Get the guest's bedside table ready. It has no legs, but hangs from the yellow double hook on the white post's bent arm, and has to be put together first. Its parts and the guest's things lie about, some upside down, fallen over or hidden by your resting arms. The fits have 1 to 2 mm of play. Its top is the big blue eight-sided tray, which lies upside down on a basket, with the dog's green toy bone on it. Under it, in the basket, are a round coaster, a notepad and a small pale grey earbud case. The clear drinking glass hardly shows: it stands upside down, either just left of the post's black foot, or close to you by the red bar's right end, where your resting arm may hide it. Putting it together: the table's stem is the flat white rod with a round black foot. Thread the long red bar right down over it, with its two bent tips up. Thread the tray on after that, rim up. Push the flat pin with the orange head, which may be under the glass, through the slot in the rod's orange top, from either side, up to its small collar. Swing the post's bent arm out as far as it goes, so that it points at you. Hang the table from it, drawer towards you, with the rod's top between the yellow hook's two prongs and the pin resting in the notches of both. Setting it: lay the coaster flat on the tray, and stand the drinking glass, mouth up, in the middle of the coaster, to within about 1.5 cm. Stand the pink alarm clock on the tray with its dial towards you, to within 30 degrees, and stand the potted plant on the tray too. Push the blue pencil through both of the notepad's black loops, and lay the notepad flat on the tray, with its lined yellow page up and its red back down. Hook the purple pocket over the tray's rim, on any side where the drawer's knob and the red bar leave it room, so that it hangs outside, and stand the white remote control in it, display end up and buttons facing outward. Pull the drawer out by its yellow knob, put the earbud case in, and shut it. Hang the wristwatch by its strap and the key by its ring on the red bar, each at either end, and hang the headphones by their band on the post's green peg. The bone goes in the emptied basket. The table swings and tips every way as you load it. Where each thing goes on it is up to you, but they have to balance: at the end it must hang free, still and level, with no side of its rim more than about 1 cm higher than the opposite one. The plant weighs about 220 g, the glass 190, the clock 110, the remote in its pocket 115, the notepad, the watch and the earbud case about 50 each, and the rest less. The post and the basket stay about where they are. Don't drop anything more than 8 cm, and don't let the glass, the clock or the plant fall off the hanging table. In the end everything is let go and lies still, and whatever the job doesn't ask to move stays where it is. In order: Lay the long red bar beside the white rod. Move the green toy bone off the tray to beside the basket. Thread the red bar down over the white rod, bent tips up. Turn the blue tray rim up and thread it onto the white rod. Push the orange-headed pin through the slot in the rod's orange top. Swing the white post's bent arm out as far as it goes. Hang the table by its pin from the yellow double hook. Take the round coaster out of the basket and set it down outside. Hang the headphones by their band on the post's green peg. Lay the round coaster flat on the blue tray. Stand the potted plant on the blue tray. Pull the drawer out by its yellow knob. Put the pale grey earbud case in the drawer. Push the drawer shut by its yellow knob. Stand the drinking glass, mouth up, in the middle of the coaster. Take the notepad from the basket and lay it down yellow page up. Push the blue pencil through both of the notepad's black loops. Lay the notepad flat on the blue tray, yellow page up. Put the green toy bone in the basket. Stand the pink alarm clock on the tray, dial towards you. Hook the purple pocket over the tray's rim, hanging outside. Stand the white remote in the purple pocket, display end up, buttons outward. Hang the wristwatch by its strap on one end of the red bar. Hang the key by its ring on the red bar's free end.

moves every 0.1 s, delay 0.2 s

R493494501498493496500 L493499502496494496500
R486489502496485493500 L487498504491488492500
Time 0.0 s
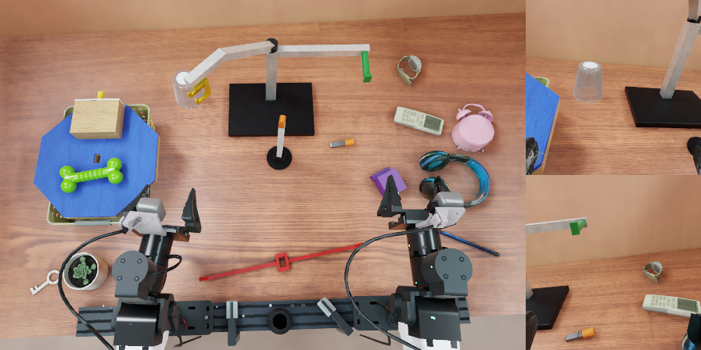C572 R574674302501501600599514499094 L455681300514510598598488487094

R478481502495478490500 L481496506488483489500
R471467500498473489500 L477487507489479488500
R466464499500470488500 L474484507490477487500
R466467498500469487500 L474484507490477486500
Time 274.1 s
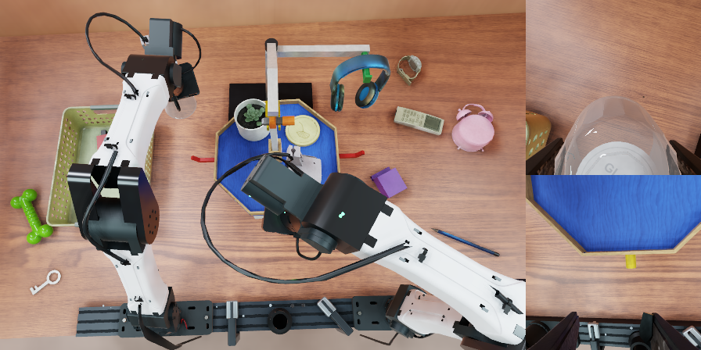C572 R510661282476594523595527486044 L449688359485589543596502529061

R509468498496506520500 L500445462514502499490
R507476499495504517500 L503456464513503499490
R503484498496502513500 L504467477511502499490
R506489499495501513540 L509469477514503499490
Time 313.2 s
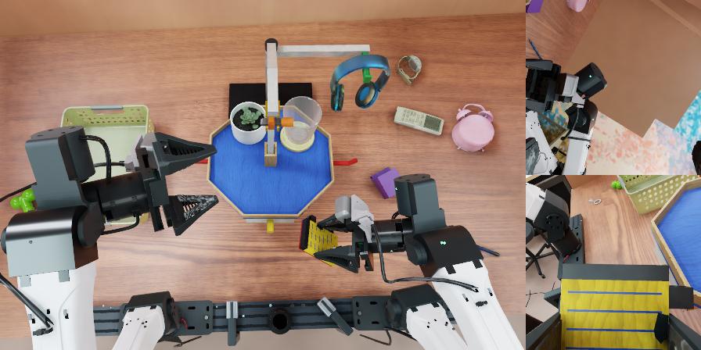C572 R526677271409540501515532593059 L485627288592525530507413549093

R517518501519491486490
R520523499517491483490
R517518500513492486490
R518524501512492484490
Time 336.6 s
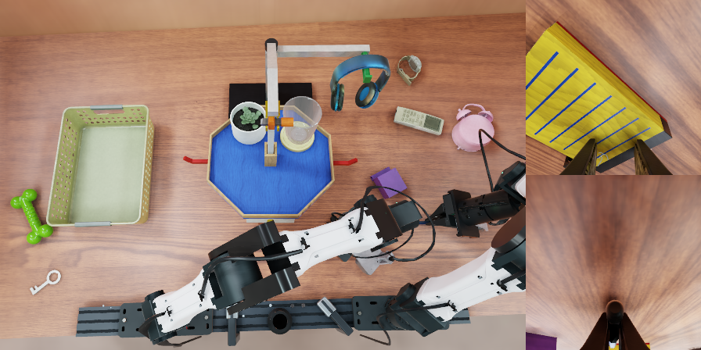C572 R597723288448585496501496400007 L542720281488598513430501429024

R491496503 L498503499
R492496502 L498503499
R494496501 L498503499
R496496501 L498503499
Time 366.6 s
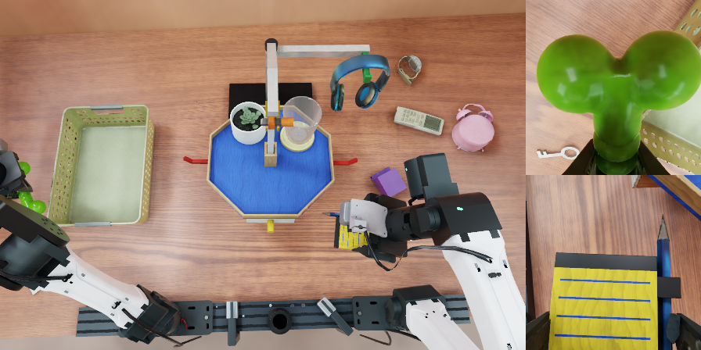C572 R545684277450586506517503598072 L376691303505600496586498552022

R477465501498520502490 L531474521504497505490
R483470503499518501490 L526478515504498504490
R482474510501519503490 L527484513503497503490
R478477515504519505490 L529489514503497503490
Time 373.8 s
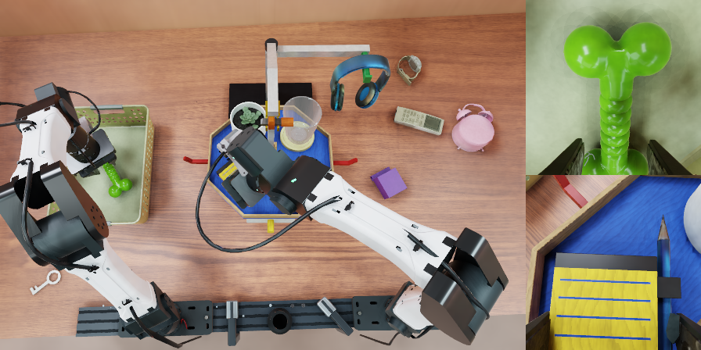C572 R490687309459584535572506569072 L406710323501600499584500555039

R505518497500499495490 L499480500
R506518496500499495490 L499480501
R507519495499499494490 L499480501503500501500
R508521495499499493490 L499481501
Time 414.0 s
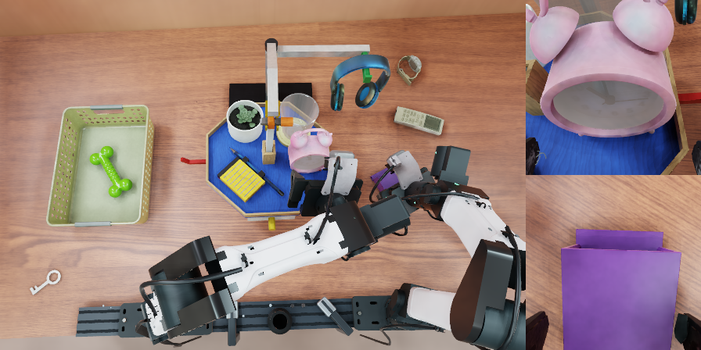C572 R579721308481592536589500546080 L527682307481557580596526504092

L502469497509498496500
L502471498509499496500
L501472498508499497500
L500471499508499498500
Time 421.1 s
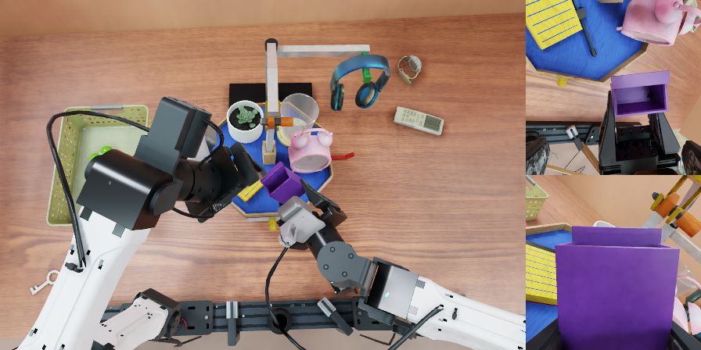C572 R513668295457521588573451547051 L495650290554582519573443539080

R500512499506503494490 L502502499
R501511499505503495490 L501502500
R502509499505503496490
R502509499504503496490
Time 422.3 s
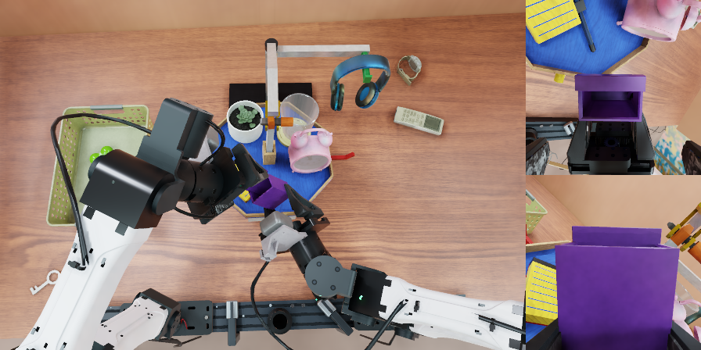C572 R507669293457510590571443541051 L495651290555582517572443540080

R505503500
R503500500
hold
hold
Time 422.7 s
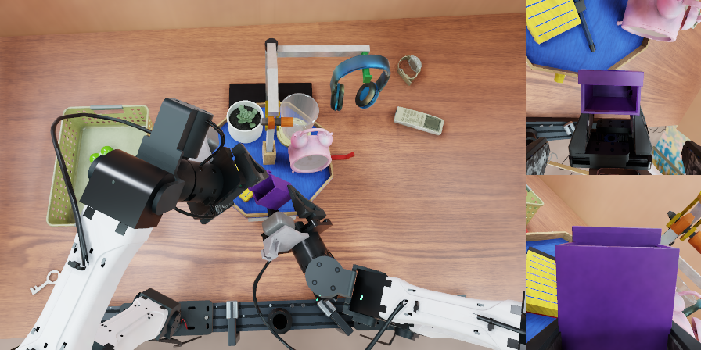C572 R509671293459511591571442539051 L495651290555582517572443540080

hold
hold
hold
hold
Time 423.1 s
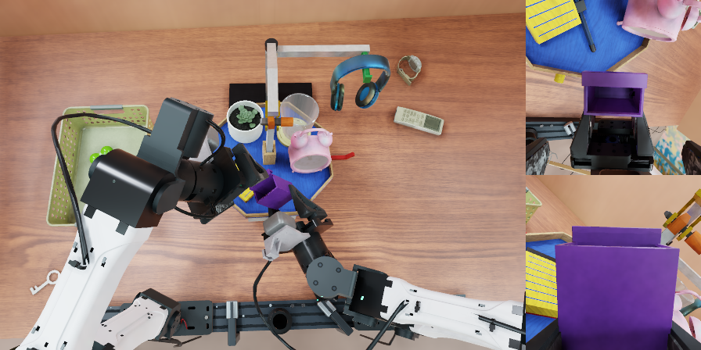C572 R509671293459511591572442539051 L495651290555582517572443540080

L507511502499502499500
L512519504498503498500
L511519502496503499500
L512516499496503498500
L512513499498503498500
L512513498498503498500
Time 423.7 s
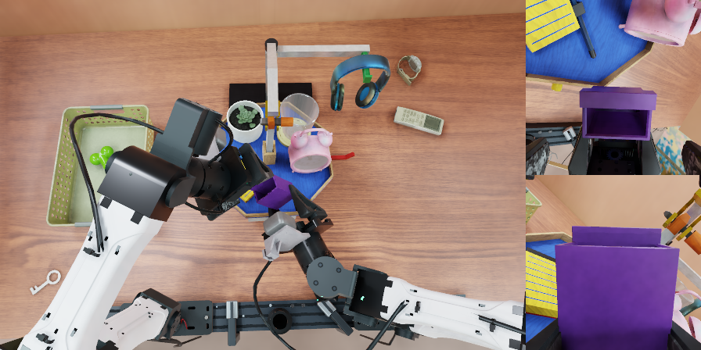C572 R509671293459511591572442539051 L498657292556581514572443540080

L510511498497502498500
L508509498498502499500
L507507498
L507506498
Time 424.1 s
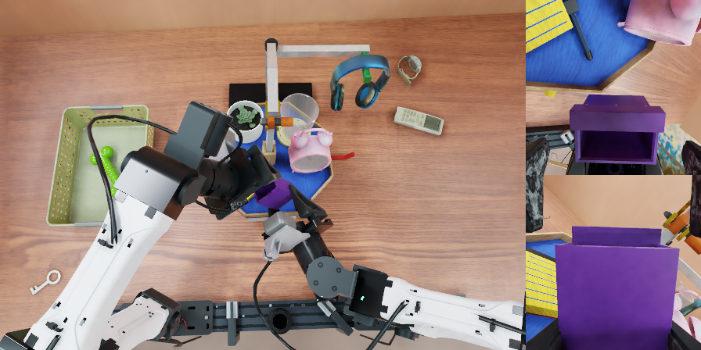C572 R509671293459511591572442539051 L501661293558581512572443539080

L507506498
L507507499
L505506499
L503504499
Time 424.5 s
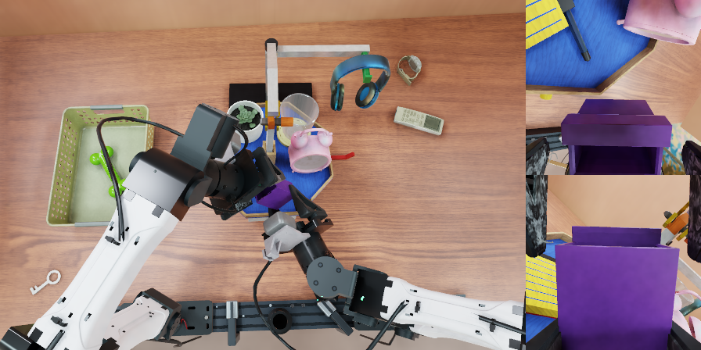C572 R509671293459511591572442539051 L503663293558580512572442538080

L502501498
L502500498
hold
hold
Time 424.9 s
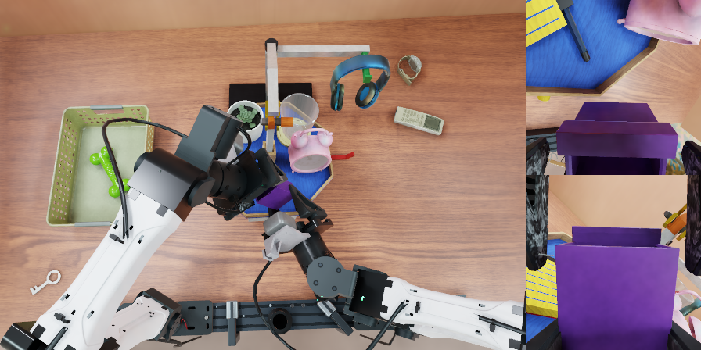C572 R509671293459511591572442539051 L504664293558581511572443539080

hold
hold
hold
hold
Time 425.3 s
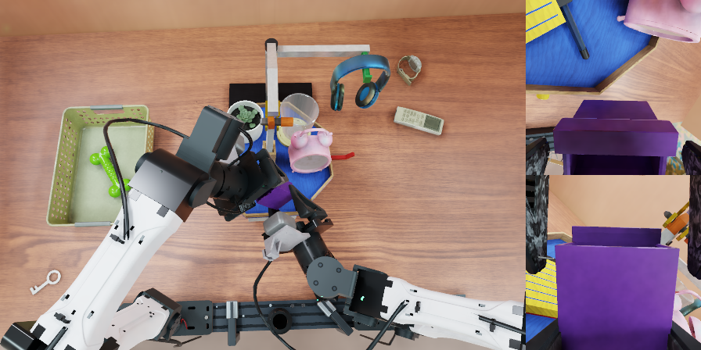C572 R509671293459511591572442539051 L504664292558581511572443539080

L499500501500500500460
L499500501500500500460
L499500501500500500460
L500500501500499500460
L500500501500499500460
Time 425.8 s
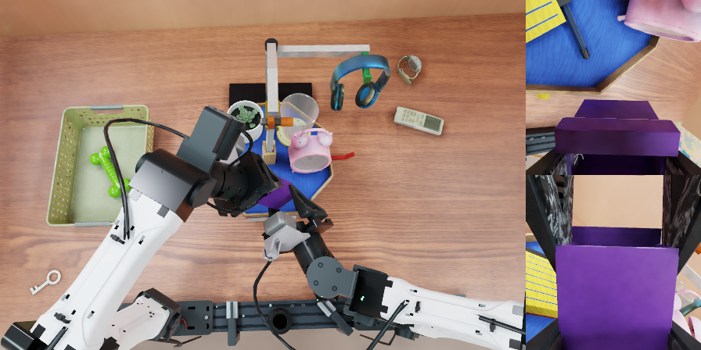C572 R509671293459511591572442539051 L504664292558581511572443539051

L499500501500499500460
hold
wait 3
R499500500500499500524
R499500500500500500524
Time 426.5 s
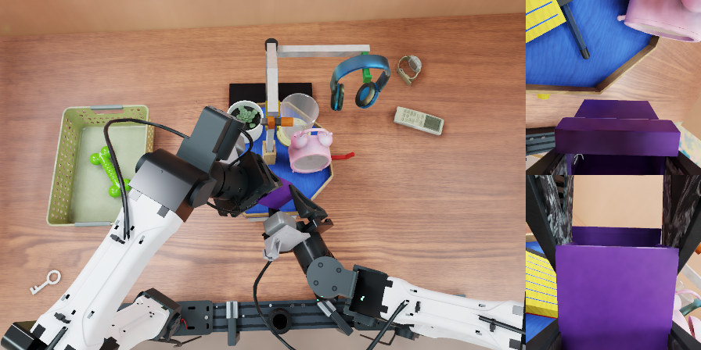C572 R509671293459511591572442539051 L504664292558581511572443539051

R500500500500500500520
hold
hold
hold
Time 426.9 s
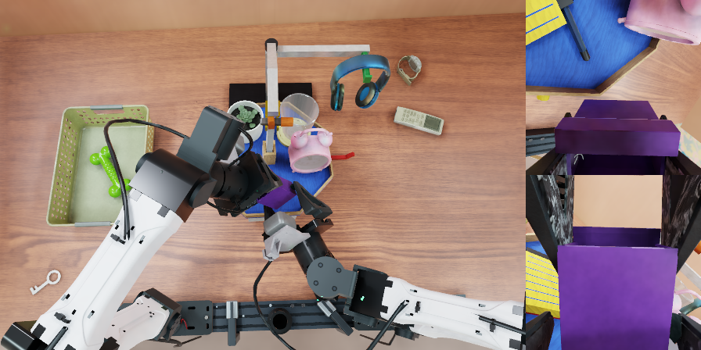C572 R509671293459511591572442539074 L504664293558581511572443539051

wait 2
R506498487
R512497474
R519494466 L493497497504506503490
R524493467500505502500 L486496495508511507490
R522494480500507503500 L487494496509511507490
R526494504501510496500 L484488500514513507490
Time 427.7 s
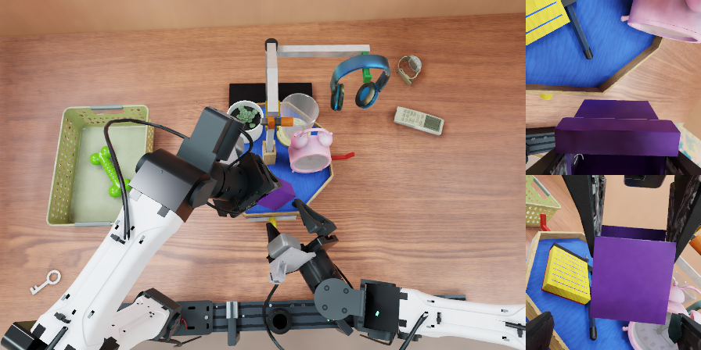C572 R511670281453513587566440545074 L503666291556583508575446537051

R531496521502512487500 L481484501517515508490
R533492528501511482500 L477481500519518510490
R529484529501508481500 L476480501519521511490
R525480528499505482500 L477483501519522511490
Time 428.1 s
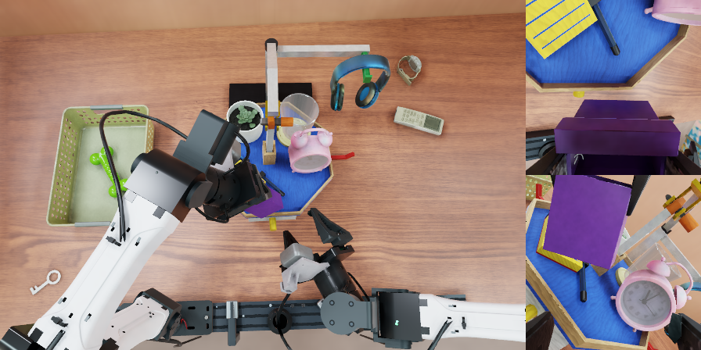C572 R521673283464520591559429539074 L497666288548587507584451522051

R523481527497503481500 L478486502518523511490
R522483528495501480500 L478491502517524512490
R522484528494500479500 L479493502516524512490
R522484528492499479500 L480498503516524512490
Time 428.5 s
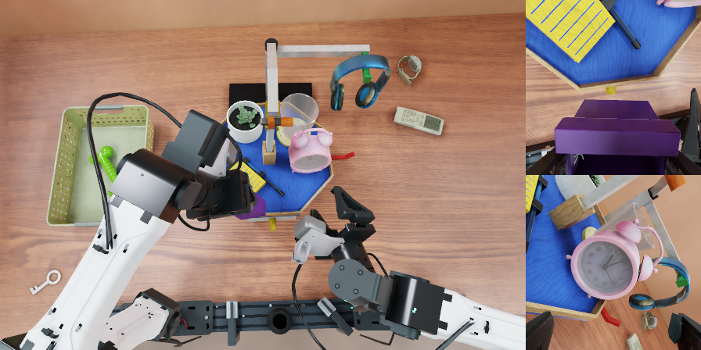C572 R533671293479531593545419537074 L490664287539592508592461498051

R522487529489498479500 L481501503515524512490
R511488520493497486500 L485500502511518509490
R510488520492496488500 L486509500509517510490
R517489523489497486500 L485517499508518512490
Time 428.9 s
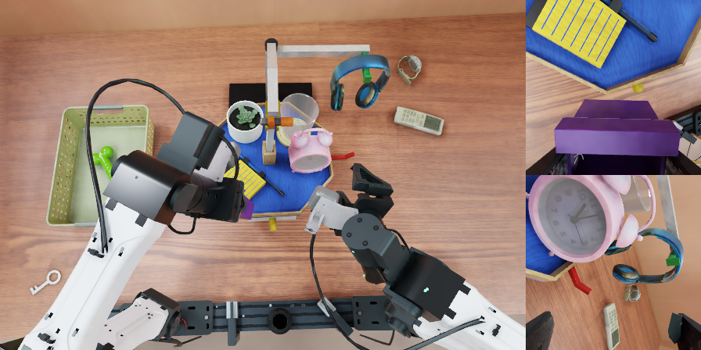C572 R543670302492545589528416546074 L486665287533594511592471473051

R515487522492498490500 L488514500506515510490
R514486523491497491500 L490515502507516509490
R519489525488498489500 L490519503507518510490
R517485524491498492500 L491518501506516509490
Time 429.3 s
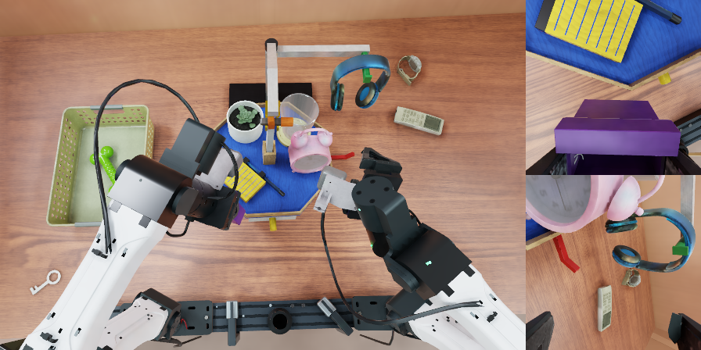C572 R549670307499556583519419556074 L483670287526596511590480461051

R518487525489497493500 L492519501506517510490
R522489526486498493500 L493521502506519510490
R518487526489498495500 L493518501505517509490
R519489528489498498500 L497521505504514507490
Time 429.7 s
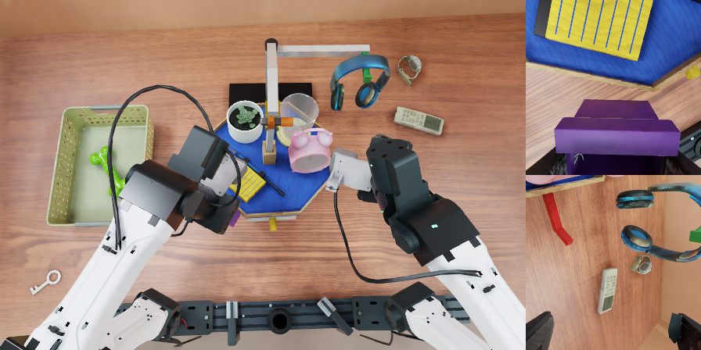C572 R557670313507569572512428569074 L481677287519597512584489447051

R523490528487498500500 L502526509504510505490
R524490530488498501500 L503528508502508505490
R524493531487498503500 L501520503500506505490
R525495531487498505500 L499509501500504504490
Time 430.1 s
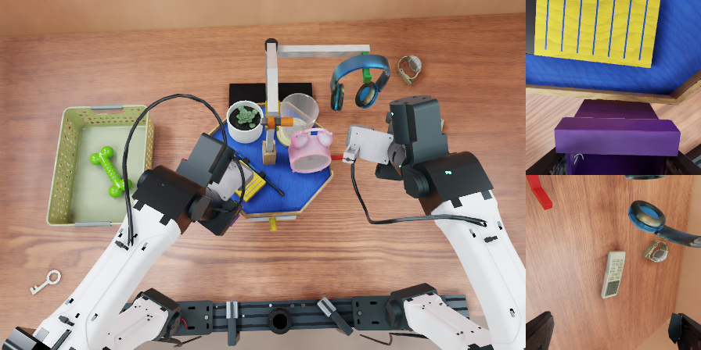C572 R567669322512582556513443581074 L481686289516598514577497437051

R525496532488498505500 L499502501501503502490
R525499531488498507500
R526502532488499508500
R526504532489499508500
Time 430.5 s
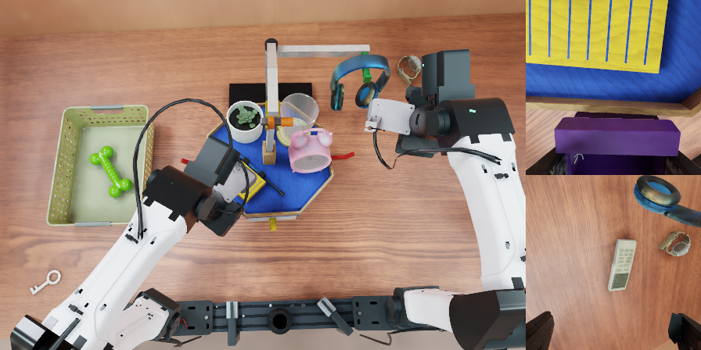C572 R576670330509591539517460590074 L480688289514598513576498435051

R525510532491500509500
R525515531492500511500
R526518530491501512500
R518513522494500509500
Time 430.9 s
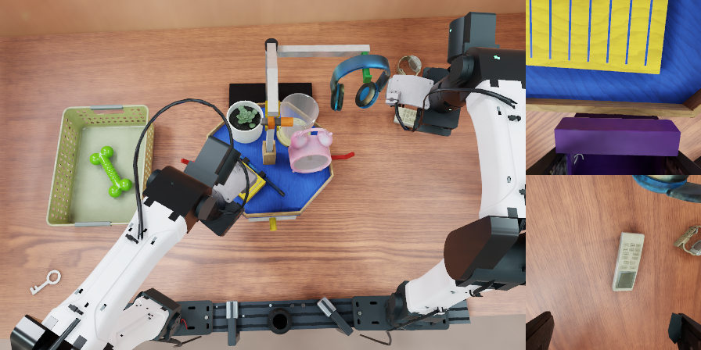C572 R585674338502597525522475594074 L480688290513598513575499434051

R515518521497500509500
R515521519497500509500
R520529521496502510500
R517526517496502509500
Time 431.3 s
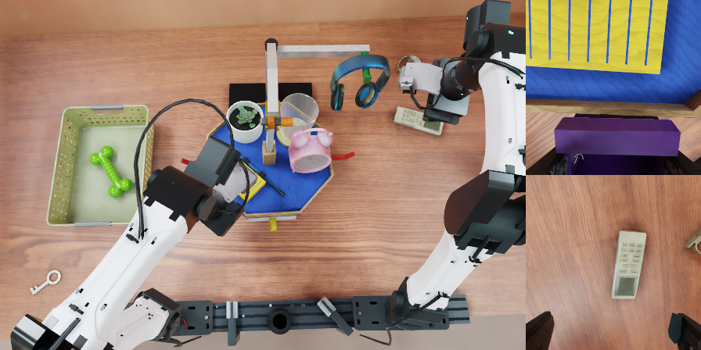C572 R591680345494598518526484595074 L480688290513598513575499434051

R515528516496502509500
R515526517498502510500
R517528518498502510500
R516528514497502509500
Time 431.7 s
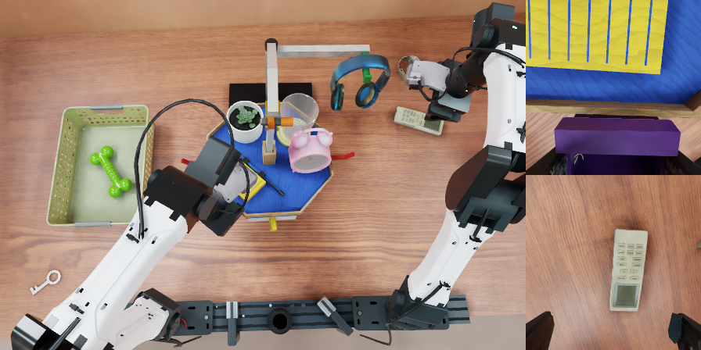C572 R595689349488598512530492595074 L480688290513598513575499434051

R510525512499501507500
R505519510500500505500
R503516509501500504500
R503515509501500503500
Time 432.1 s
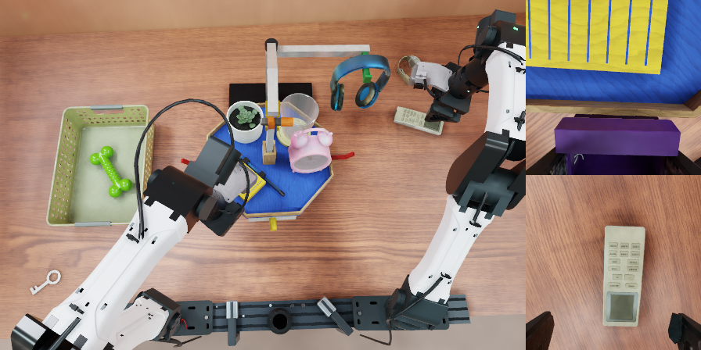C572 R599699352480598507533500594074 L480688290513598513575499434051

R504515508502500503500
R504515507501500503500
R503516504500501503500
R503519502498501504500
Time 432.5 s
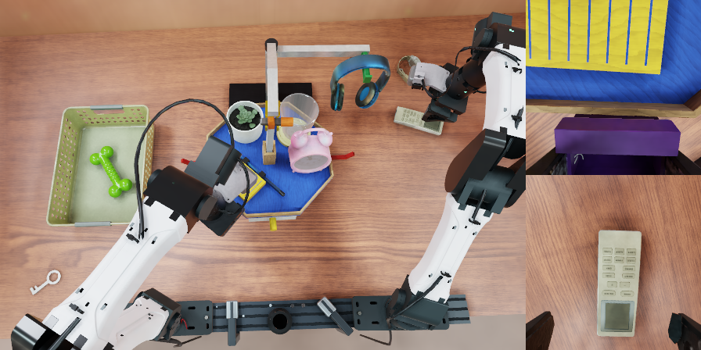C572 R599701354480597510533498594074 L480688290513598513575499434051

R503520502498501504500
R503518501498501503500
R504514501
R504511500
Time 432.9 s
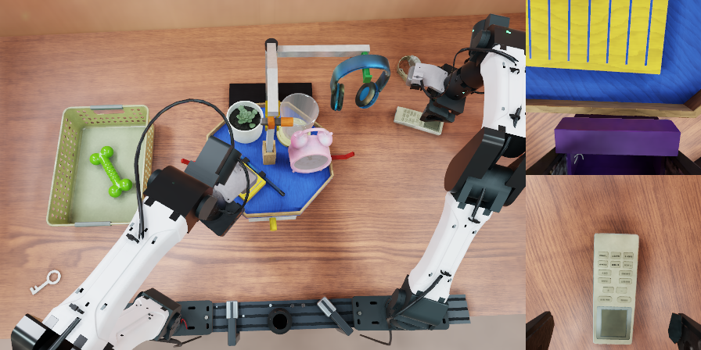C572 R599703354478597509533499594074 L480688290513598513575499434051

R503511500
R503511500
R503510499
R503508499
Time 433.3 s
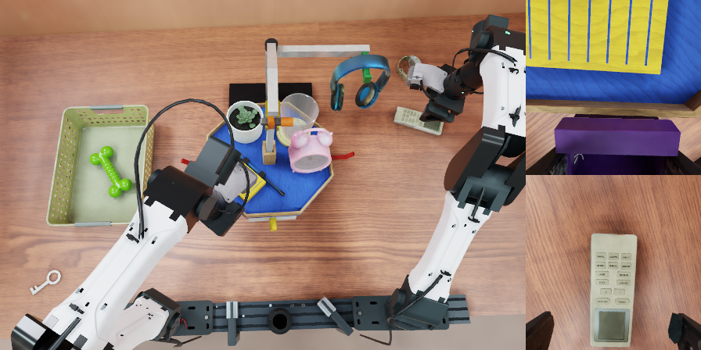C572 R599704355478597509534499594074 L480688290513598513575499434051

R501503500
hold
hold
hold
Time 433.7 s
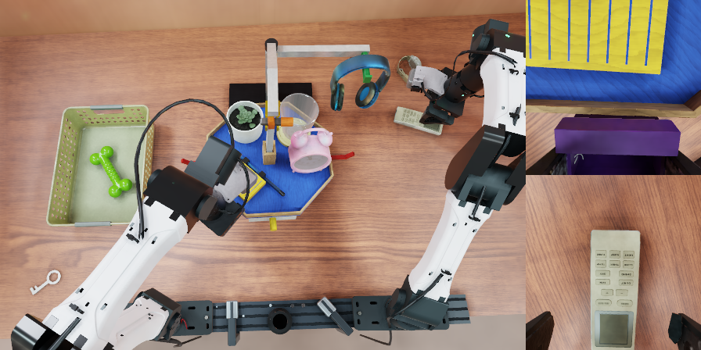C572 R600706354477597508535501594074 L480688290513598513575499434051

L503501503498500500490
L506502506496501500490
L506504506497501500490
L505501506
L504497505
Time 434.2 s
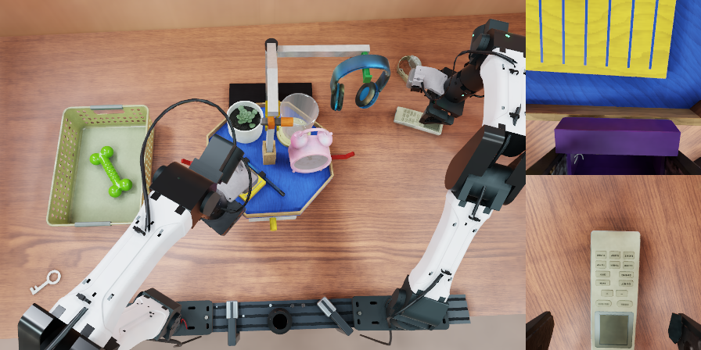C572 R600706354476597508535501594074 L481691290511599510575498434051

L503500503
L502503502
L501504500
L501506499
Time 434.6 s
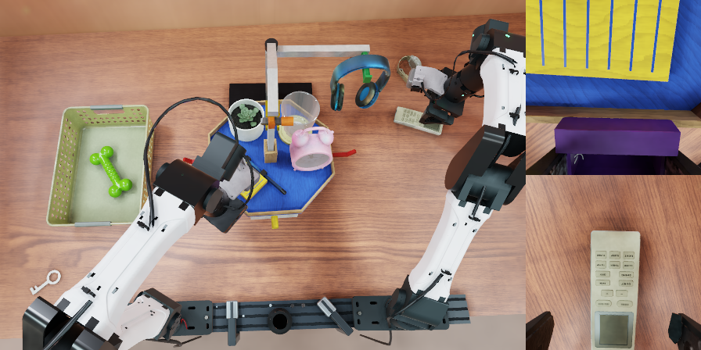C572 R600706354476597508535501594074 L481692291512599511575499434051

L501507499
L501506499
L501503498
hold
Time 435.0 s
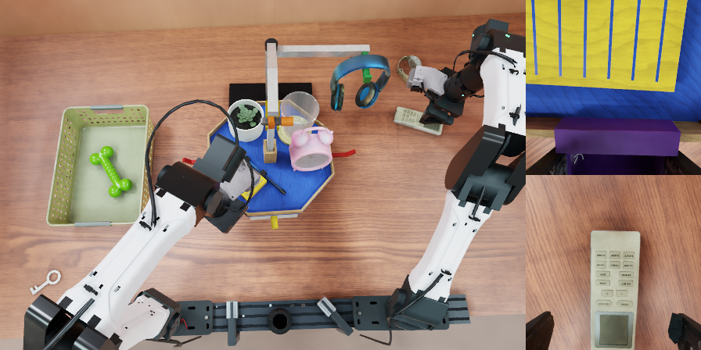C572 R600706354476597508535501594074 L481694291512599511575498434051

hold
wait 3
R498512501 L501500499499501499521
R495524502 L501500500500501499521
R492535498498501501500 L500500500500500499518
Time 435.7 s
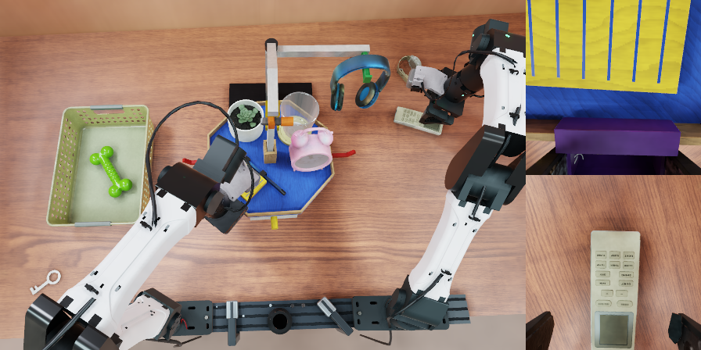C572 R600707355477597509535500594074 L481694291512599511575498434052

R489536496497502502500
R487533497497502502500 L498489499
R486532496496502502500 L497478499
R488524495496502502500 L497467500
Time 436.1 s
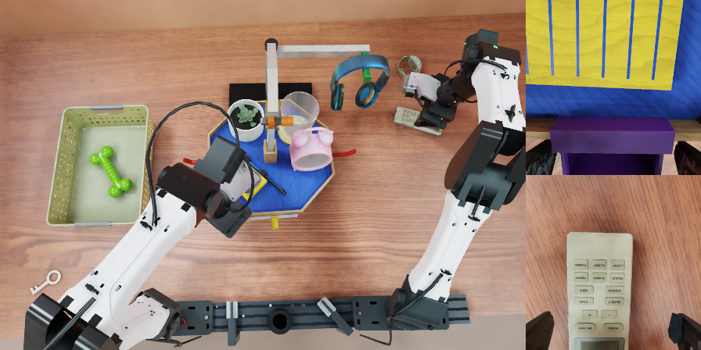C572 R600717357478597512534496594074 L482694291513599510574497433071

R491516493496502502500 L500459505504500498500
R493508494497502502500 L501460507505500498500
R494505495497502501500 L500467506505500498500
R494505495497502501500 L500471506505499498500
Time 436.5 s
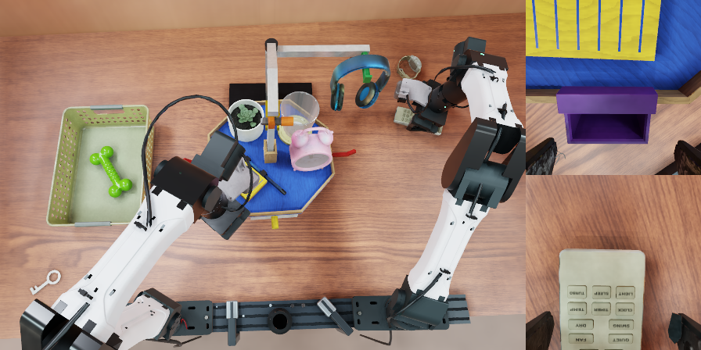C572 R598722357477597511534498594074 L481688289511599506574496433071

R495505495497502501500 L499474504504499498500
R495504496 L499475505505499498500
R497502498 L499477505505499498500
R498502498 L498478505504499498500
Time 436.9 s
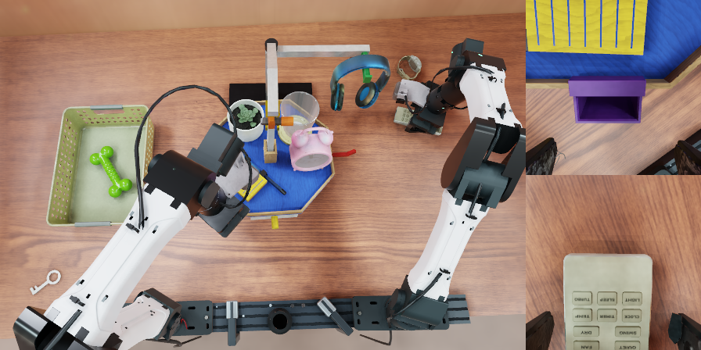C572 R597722356477597510536499593074 L481682289511599507573497432071

R499501498 L498478504504499498500
L498479504504499498500
L499481504504499498500
L499484504504498498500
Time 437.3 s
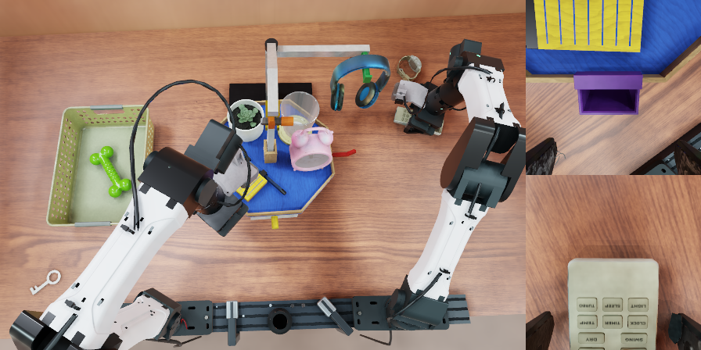C572 R597723356477597509536500593074 L480678289511599507573497432071

L499486504504498498500
L499487504503498498500
L498487504503498498500
L499487504503498498500
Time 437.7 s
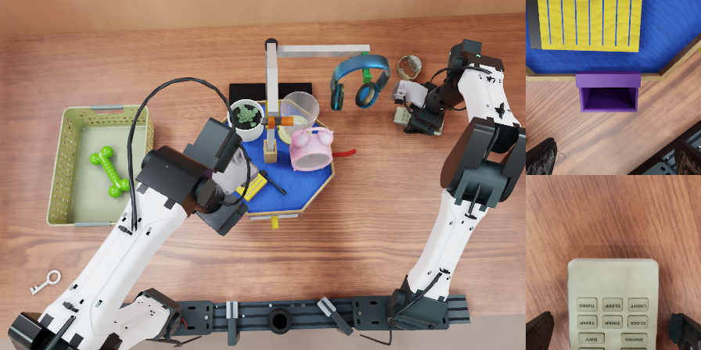C572 R597723356477597509536500593074 L480677289511599507573497432071

L499491503503499499500
L499494501
L499497500
L499498501
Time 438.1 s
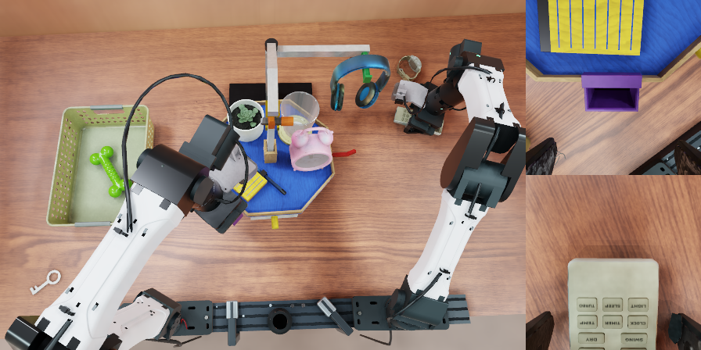C572 R597723356477597509536500593074 L480675290513599510574497432071

hold
hold
hold
hold
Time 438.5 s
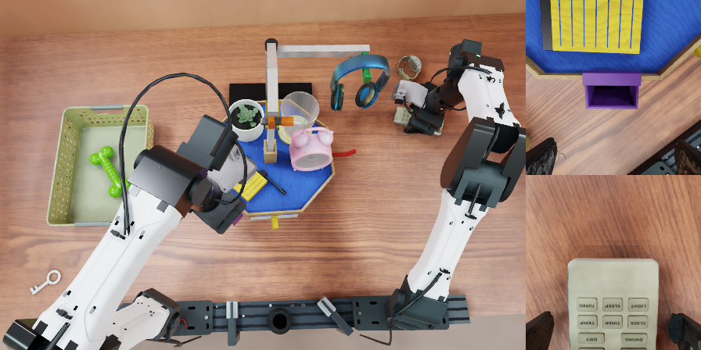C572 R597723356477597509536500593074 L480674289513599510574497432071

R501500501501499500460 L513496497502497496500
R501500501501499500460 L528490494504494492500
R500500500500500500460 L527490495504494492500
R500500500500500500460 L532488494503492490500
R500500500500500500460 L537487493504491488500
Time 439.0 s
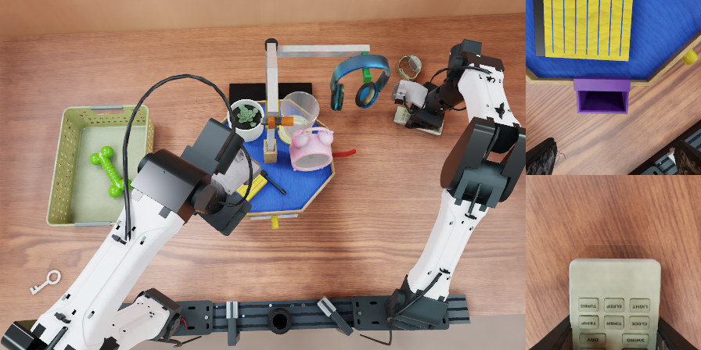C572 R596723356477597509536500593043 L485672288517598514575496434071

R500499500500500500460 L542485491504490486500
R500495500 L542484490504489485478
R500490500 L542484490504488485478
R501486502 L541485491503487486489
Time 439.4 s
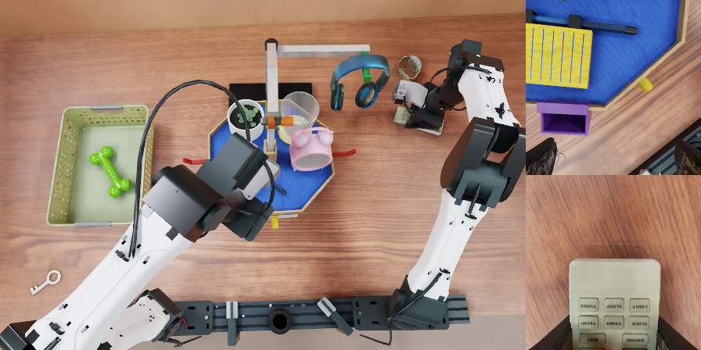C572 R596723356477597509536500593043 L497668286528594521578490439061

R501479503 L540485491503487487500
R502472507504500499490 L539484493504486487500
R503468509505500499490 L538485494504486487500
R503471509504506499490 L538486495504486488500
